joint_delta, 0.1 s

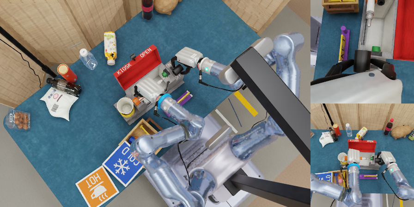R joints 77 -48 5 -126 -1 55 -22, 430 -151 216, -4 41 -91, 100 8 -1, 34, tips -2 74 130, 0 129 137, -11 89 83, -29 88 79, -49 93 78. L joints -97 -90 -43 -103 -29 105 85, 438 26 235, 15 -1 -99, 99 -4 15, 21, tips 8 72 133, 10 118 139, 16 85 84, 33 86 78, 51 92 73. Camera 204 194 1292, 16 -15 -98, -66 -75 1

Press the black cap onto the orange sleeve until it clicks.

R580501515508597499479481t500500500i500500500r500500500 L500500500500500500500479t500500500i500500500r500500500l500500500
